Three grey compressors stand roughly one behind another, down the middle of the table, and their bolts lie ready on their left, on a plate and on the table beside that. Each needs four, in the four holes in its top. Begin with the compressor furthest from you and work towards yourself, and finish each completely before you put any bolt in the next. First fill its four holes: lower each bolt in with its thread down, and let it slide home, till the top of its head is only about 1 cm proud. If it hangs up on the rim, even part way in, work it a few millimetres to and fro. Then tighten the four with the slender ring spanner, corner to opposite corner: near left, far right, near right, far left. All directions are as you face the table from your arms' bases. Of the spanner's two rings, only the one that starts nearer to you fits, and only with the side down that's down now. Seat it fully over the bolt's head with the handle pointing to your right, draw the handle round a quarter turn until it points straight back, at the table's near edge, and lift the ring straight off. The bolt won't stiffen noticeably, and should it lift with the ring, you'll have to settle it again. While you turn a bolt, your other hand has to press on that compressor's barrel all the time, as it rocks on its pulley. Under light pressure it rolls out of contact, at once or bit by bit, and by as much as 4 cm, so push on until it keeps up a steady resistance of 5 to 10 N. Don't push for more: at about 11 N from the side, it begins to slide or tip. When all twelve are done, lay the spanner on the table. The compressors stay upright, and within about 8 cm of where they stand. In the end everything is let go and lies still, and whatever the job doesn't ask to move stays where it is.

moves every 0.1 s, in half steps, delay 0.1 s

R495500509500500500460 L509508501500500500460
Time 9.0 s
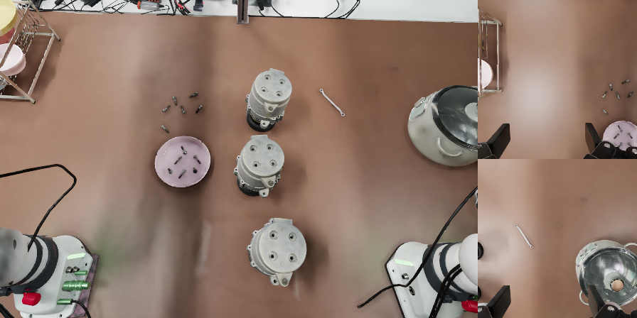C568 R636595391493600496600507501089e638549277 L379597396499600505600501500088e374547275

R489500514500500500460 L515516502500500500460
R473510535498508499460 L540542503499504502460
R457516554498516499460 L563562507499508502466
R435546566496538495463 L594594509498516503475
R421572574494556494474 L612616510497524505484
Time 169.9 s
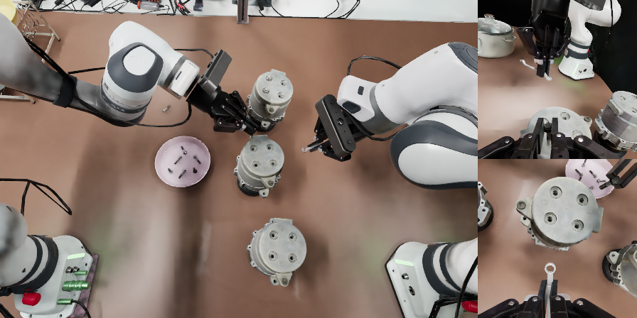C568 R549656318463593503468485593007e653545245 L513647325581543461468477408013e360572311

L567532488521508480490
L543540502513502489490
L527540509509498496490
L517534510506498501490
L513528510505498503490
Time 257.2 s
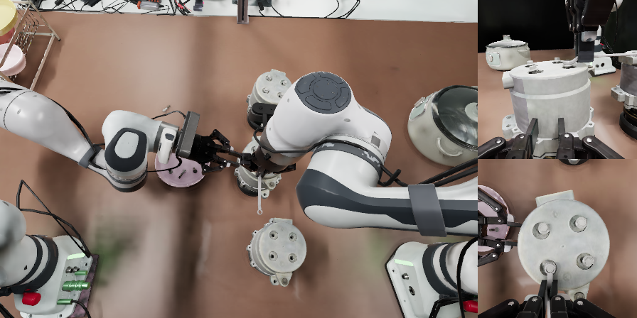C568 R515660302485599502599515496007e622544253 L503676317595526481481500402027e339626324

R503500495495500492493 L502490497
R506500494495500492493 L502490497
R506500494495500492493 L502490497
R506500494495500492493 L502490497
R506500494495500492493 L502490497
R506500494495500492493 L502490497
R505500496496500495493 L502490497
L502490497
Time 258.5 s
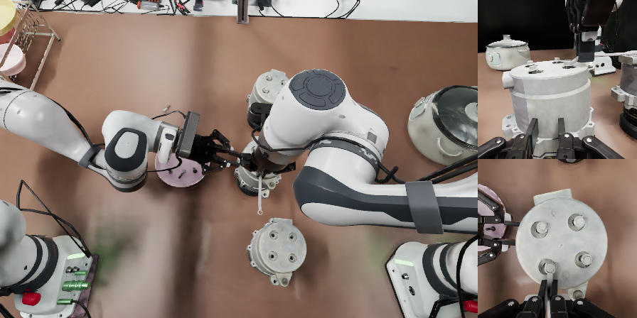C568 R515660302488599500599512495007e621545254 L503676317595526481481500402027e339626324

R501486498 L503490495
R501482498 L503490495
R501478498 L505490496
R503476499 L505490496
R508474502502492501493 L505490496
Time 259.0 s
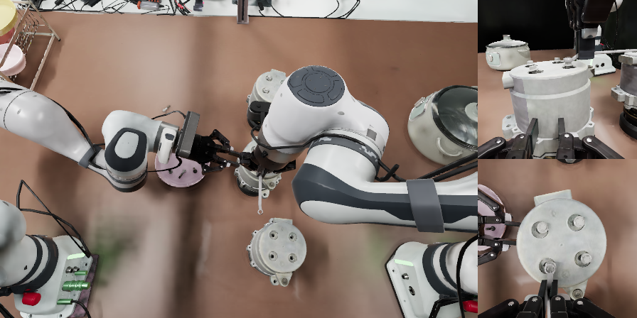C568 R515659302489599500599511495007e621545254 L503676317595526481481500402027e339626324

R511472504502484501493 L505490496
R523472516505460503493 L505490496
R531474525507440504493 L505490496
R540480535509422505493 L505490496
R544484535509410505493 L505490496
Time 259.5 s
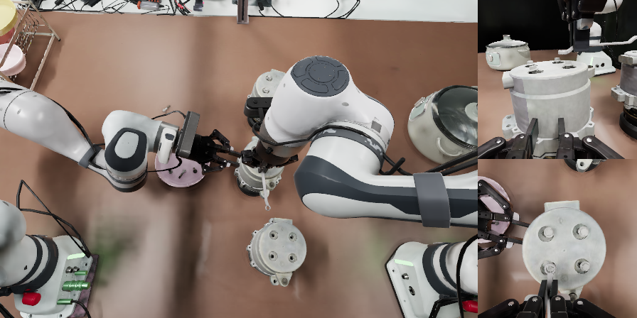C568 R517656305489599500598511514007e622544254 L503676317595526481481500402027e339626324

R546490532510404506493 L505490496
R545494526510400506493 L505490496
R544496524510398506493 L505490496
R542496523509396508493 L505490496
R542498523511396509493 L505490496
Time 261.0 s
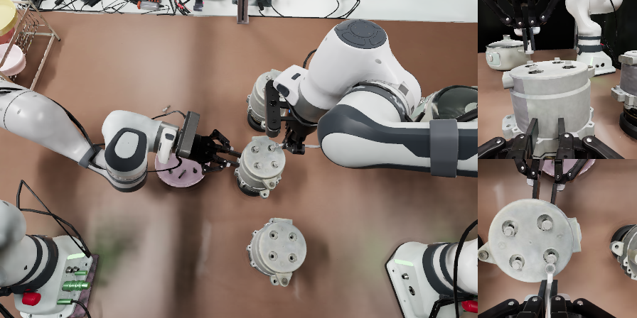C568 R533659321489599497500503600007e626544256 L503676317595526481481500402027e339626324

R499498497503490511493 L505490496
R499496497504494509493 L505490496
R499496497504494509493 L505490496
R499496497504496509493 L505490496
R499496497504496509493 L505490496
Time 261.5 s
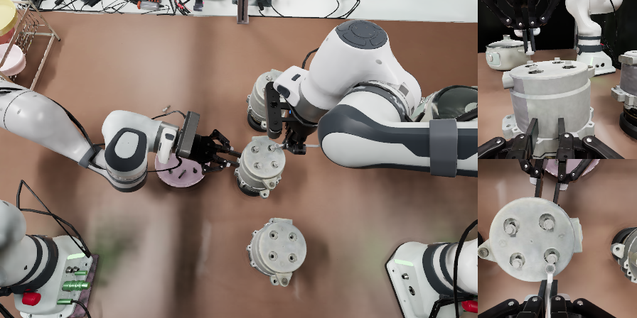C568 R533659321489599497497503600007e627544256 L503676317595526481481500402027e339626324

R499496497504496509493 L505490496
R499496497504496509493 L505490496
R499496497504496509493 L505490496
R500496496502496508493 L505490496
R501496494500496507493 L505490496
R501496494 L505490496
R499496497 L505490496
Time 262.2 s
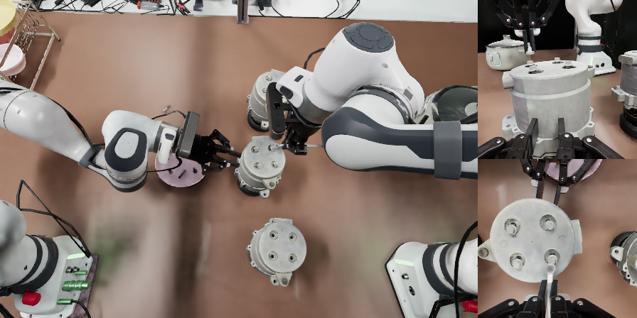C568 R533659321486599498496502600007e628544255 L503676317595526481481500402027e339626324

L505490496
L505490496
L506490494
R495504501 L505490496
R494510503 L506490494
R492516505 L506490494
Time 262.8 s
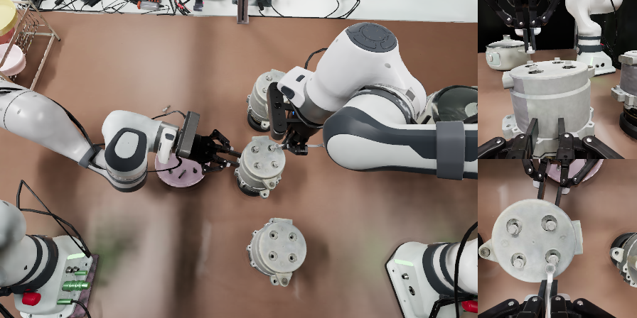C568 R533659321485599497495502600007e628544255 L503676317595526481481500402027e339626324

R491520507 L506490494
R489524510 L506490494
R487526511 L506490494
R488522509 L508490495
R490516508 L508490495
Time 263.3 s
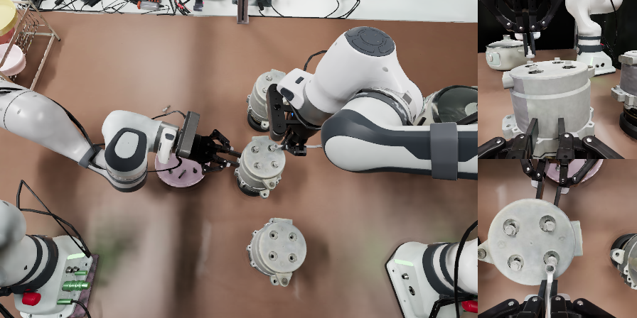C568 R532661321484599498495501600007e627544255 L503676317595526481481500402027e339626324

R491510507 L508490495
R491508507 L508490495
R491508507 L508490495
R491508507 L508490495
R491508507 L508490495
R491508507 L508490495
R491508507 L508490495
R492508505 L508490495
R492508505 L508490495
R496508502 L506490494
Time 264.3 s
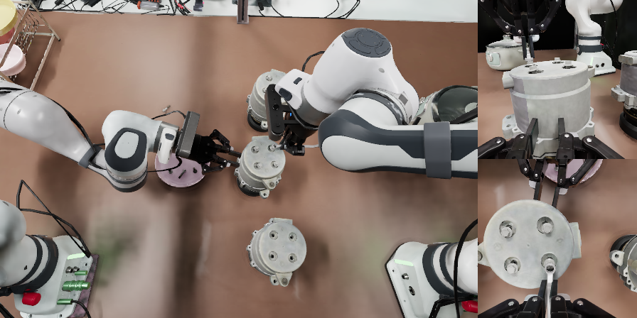C568 R532662322484599498495501600007e626544256 L503676317595526481481500402027e339626324

R497508501 L505490496
R499508502 L506490494
R499508502 L506490494
R493506496 L506490494
R486502492 L508490495
R481502489 L508490495
R479502488 L508490495
R481500489 L508490495
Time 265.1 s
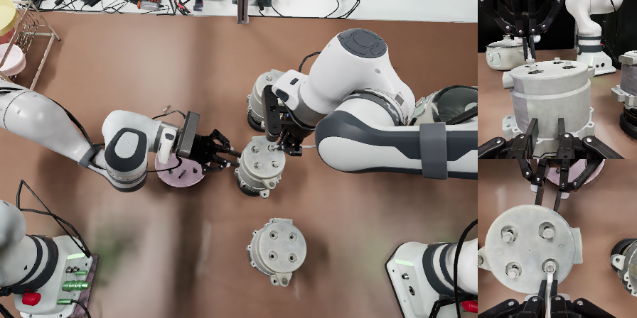C568 R530662322484599498494501600007e625544257 L503676317595526482481500402027e339626324

R484498491 L508490495
R484498491 L506490494
R490500494 L505490496
R495502497 L503490495
R497502498 L503490495
R498502499 L500490496
L500490496
L499490495
L499490495
L499490495
L499490495
L499490495
L499490495
L499492495
L499492495
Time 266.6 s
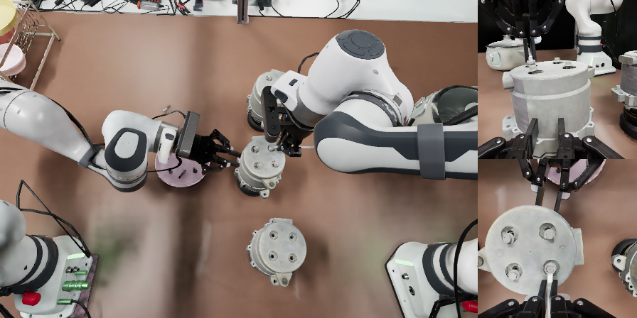C568 R530662321484599498494502600007e625544257 L503676317595526482481500402027e339626324

R499502497498512496493 L500492496
R500504496495522497493 L500492496
R501504491493538496493 L500492496
R502504489491550495493 L500492496
R502502485491564495493 L501492494
R501502482490572494493 L501492494
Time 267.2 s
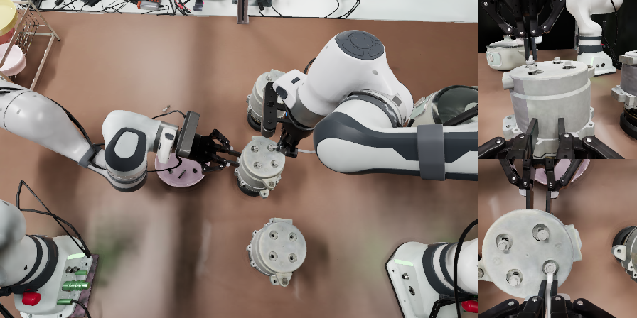C568 R530662321484599497514505599007e625544257 L503676317595526482481500402027e339626324

R502502480490576494493 L500492493
R502502480491578495493 L498492492
R502502480492580493493 L499492490
R501502479492582493493 L501492491
R499502481492582493493 L501492491
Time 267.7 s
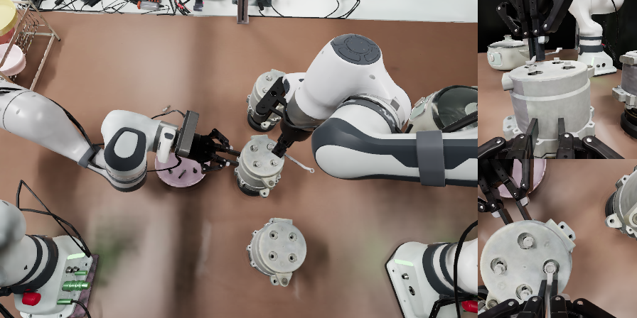C568 R528662319484599498559511580007e625544256 L503676318595526482481500402027e339626324

R498502483492582493493 L501492491
R499502486492580493493 L503492490
R498502487492580493493 L505492491
R498502492492576493493 L505494491
R499502495492572493493 L507496492
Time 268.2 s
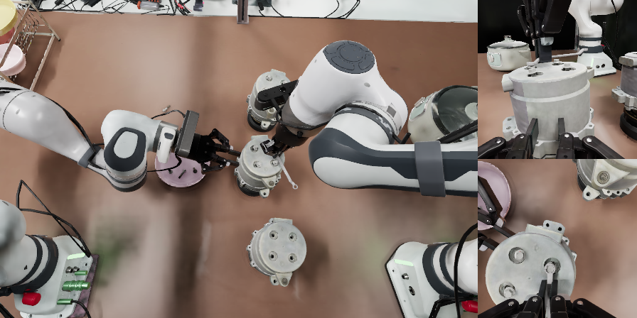C568 R526662316485599499591514539007e624544255 L503675317595526482481500402027e339626324

R499502497493562491493 L509498493
R500502500493552491493 L509498493
R503502499495540492493 L509498493
R504504500495530492493 L509498493
R507504500498520492493 L508498495
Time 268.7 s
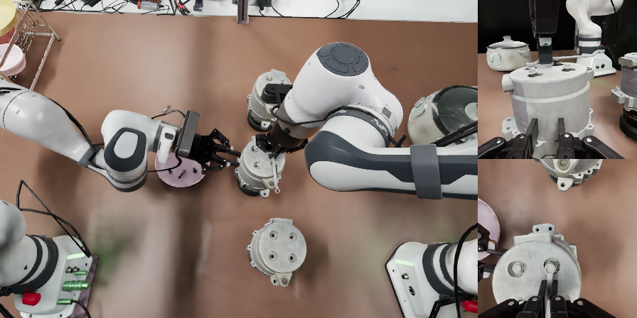C568 R524661316485599500599515504007e623544256 L503675317595526482481500402027e339626324

R507504500498514492493 L508498495
R510504499500508493493 L508498495
R510504499500504493493 L508498495
R510504499500502493493 L508498495
R510504499500502493493 L509498496
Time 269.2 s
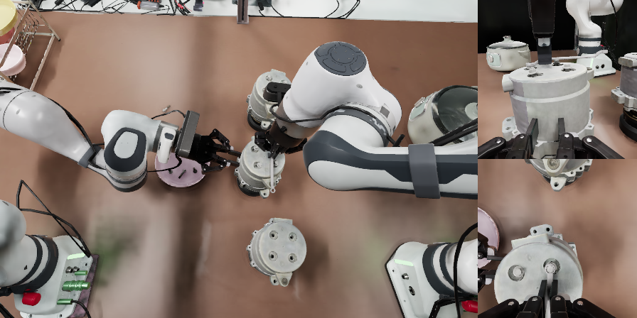C568 R523661316486599499599514496007e623545256 L503675317595526482481500402027e339626324

R510504499500500493493 L509498496
R510504499500500493493 L509498496
R510504499500500493493 L509498496
R510504499500500493493 L508498495
R512500500500500493493 L508498495
R512496500500500493493 L508498495
R512490500501500494493 L508498495
R512484500501500494493 L508498495
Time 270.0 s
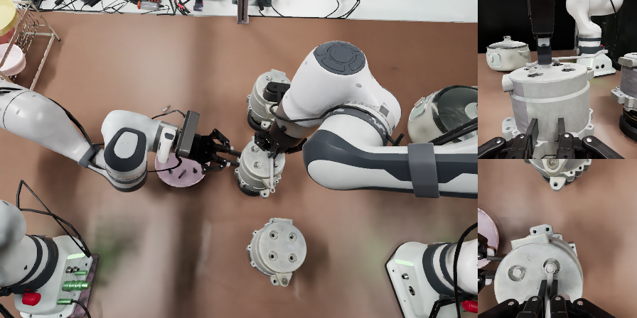C568 R523661316486599499599514495007e622545256 L503675317595526482481500402027e339626324

R513478501501500494493 L509498496
R513474501501500494493 L509498496
R513470501503486495493 L506498497
R516466500505474496493 L506498497
R521464496508448498493 L505498499
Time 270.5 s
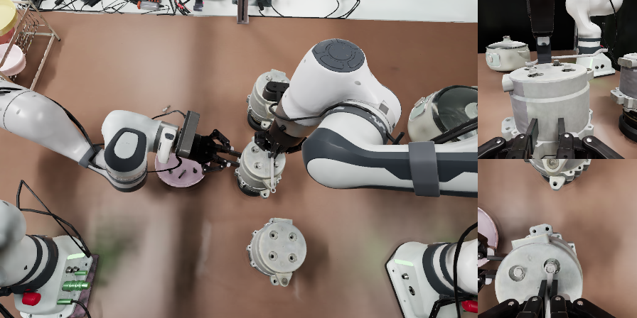C568 R524661315487599498599513497007e623545256 L504675317595526481481499402027e339626324

R527462493512426500493 L505498499
R532462489512408503493 L504498498
R538466483514398504493 L504498498
R545476478514392504493
R550482474514390504493 L503498499
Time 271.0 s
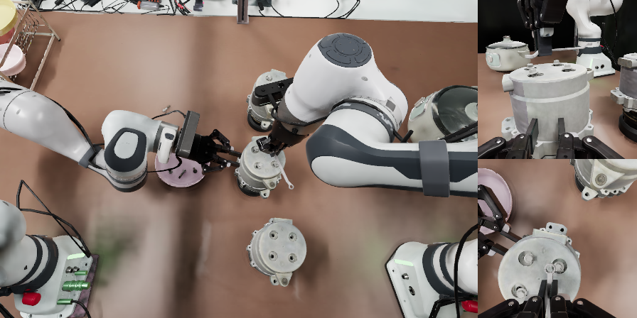C568 R524658316486599499589513544007e625544255 L504675317595526481481499402027e339626324

R550486474514388504493 L501498498
R548488473515388506493
R545490475512396507493
R542492476512404507493
R537494480512418507493
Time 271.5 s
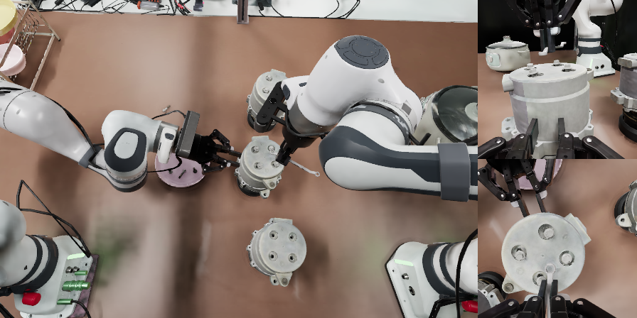C568 R529658313486599497542509591007e629544253 L504675317595526481481499402027e339626324

R534496481512428507493
R528496484509444508493
R525496485508454507493
R520494489508466507493
R518494490506476506493
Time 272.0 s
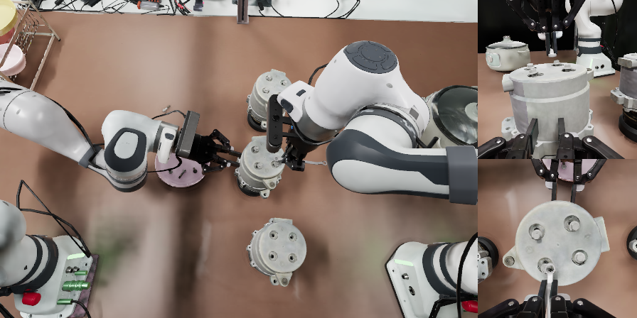C568 R532660311485599496505505600007e631543252 L504675317595526481481499402027e339626324

R517492491503484506493
R517490491503488506493
R516488493503490506493
R516486493502492504493
R514486492502494504493
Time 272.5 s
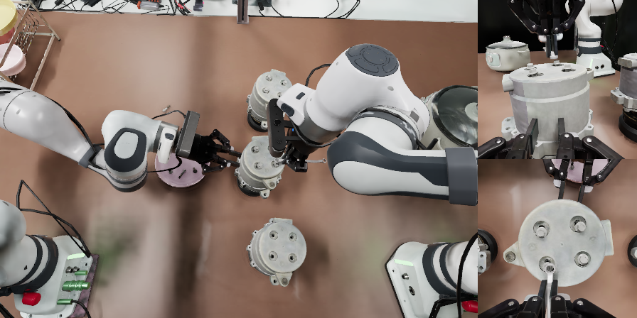C568 R533661311485599496497504600007e631543252 L504675317595526481481499402027e339626324

R514486492502496504493
R514486492502496504493
R514486492502496504493
R514486492502496504493 L499498497
R514486492502496504493
R516486493502496504493
R512490495
R508494498
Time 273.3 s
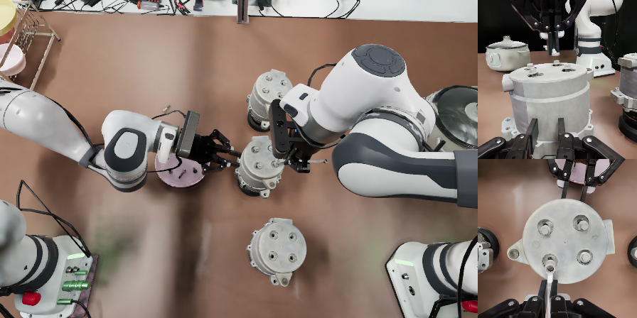C568 R534659310484599496496503600007e633543251 L504675317595526481481499402027e339626324

R504498500
hold
hold
hold
hold
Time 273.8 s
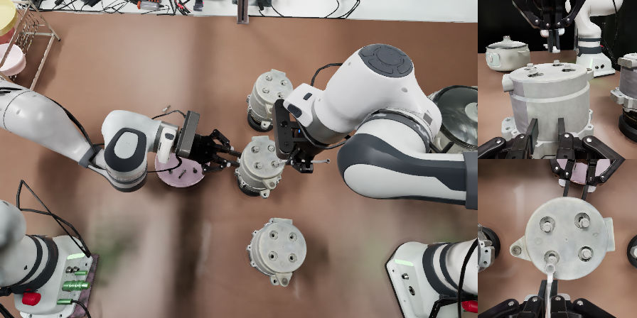C568 R534659310483598497495503600007e635543250 L504675317595526481481499402027e339626324

hold
R495508501
R492512502
R489518503 L498498499
R488522505
R485524505
R485524505
